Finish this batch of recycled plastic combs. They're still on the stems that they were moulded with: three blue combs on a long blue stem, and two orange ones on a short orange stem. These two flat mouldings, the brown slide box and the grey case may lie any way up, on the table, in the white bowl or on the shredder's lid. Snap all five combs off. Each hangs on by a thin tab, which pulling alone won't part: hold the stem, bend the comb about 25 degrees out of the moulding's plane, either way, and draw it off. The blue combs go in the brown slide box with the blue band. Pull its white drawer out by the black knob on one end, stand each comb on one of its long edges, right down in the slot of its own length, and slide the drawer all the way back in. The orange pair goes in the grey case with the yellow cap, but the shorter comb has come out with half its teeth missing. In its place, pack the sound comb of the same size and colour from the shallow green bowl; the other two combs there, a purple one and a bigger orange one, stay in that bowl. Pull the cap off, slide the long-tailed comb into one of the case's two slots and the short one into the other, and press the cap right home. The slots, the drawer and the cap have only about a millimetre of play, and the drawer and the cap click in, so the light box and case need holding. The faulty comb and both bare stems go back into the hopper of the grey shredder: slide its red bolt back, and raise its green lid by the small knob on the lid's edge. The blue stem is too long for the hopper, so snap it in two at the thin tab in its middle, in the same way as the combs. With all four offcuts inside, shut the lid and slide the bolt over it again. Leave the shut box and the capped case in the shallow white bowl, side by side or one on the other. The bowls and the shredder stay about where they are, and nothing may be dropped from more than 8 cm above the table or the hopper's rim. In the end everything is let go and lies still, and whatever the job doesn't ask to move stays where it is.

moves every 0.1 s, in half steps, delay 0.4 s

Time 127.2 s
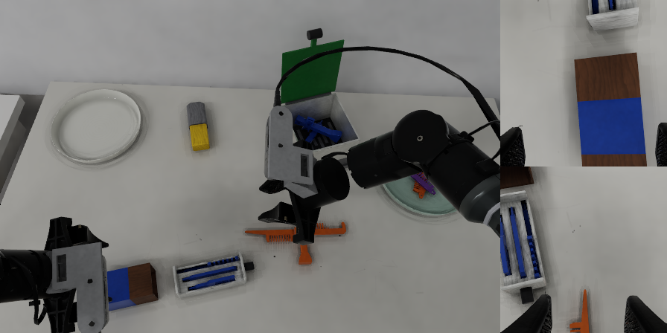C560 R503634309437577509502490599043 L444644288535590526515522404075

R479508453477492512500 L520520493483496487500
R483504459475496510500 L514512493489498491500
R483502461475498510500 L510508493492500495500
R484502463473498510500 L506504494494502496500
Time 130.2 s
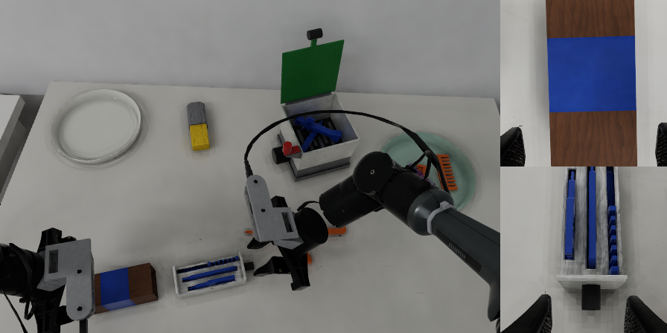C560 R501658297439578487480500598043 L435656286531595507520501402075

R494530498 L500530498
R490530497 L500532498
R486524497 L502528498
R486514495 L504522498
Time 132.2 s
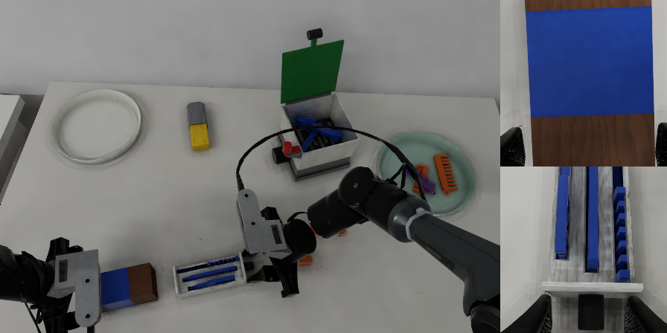C560 R498667296440579488479499598043 L434665285530595507519501402075

R500498500500500500460 L500500500498500500460
R500498500500500500460 L500500500498500500460
R500498500500500500472 L502498500500498500460
R500498500500500500488 L500498500500498500460
R500498500500500500488 L500498500500500500460
R500500500500500500488 L500498500500500500460
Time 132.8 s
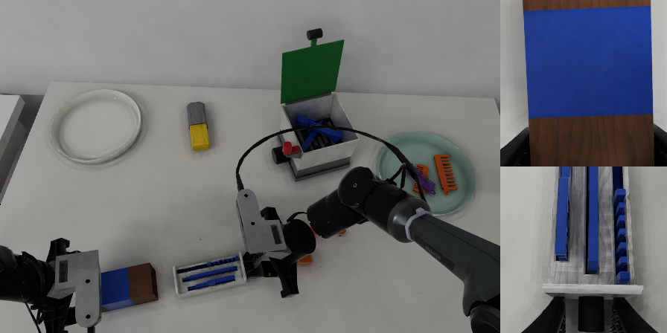C560 R498667296440579488479499598021 L434665285530595507519501402056

R496492502500498496490
R490486505502496494490
R485480511503492488490
R483478511503490484490
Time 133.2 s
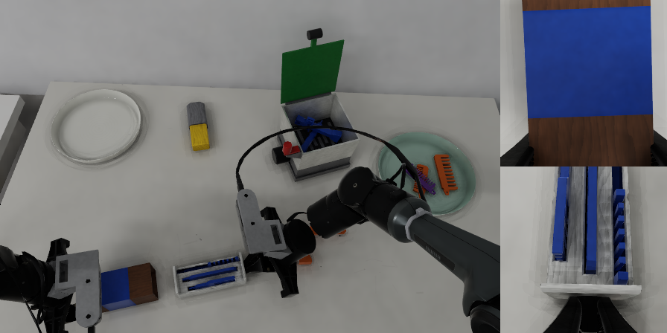C560 R498667296440579488479499598013 L434665285530595506519501402052

R489484509501492488490
R490486507501494488490
R491488509503496490490
R487486511503496490490
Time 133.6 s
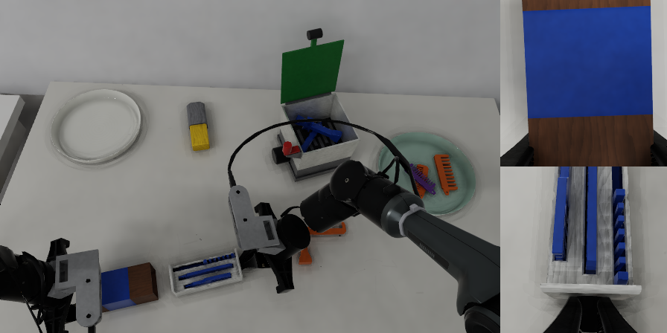C560 R496665298443581488476498597013 L434665285530595506520500402052

R489486511505496492490
R489488509504498494490
R486492507
R482492505
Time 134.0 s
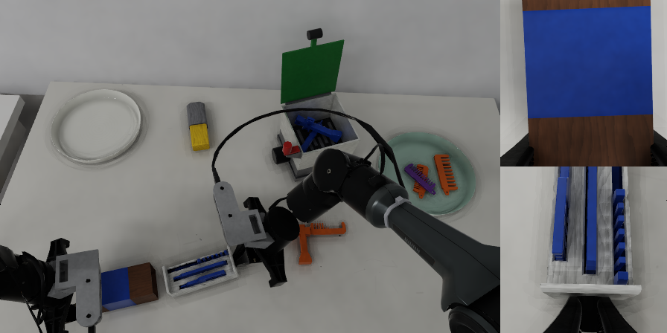C560 R493663299449585485472500596013 L434665285530595506520500402052

R486494505
R492494507
R499494508
R499494510
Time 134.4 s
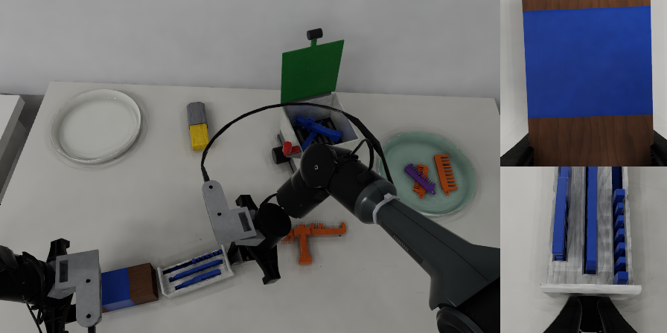C560 R491663299453587484470501595013 L434665285530595506520500402052

R499494510
R499494510
R499494508
R498494506
R498494506
R498496506
